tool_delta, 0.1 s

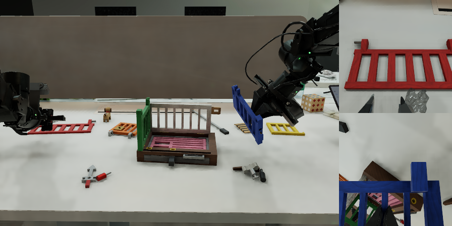R 210 248 684, -55 80 24, 31 46 -83, 6. L -368 296 774, -6 50 86, 100 1 7, 25. Camera 343, 0 32 95, 100 0 0

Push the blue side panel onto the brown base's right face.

R484505506496481536494 L500500500500500500501
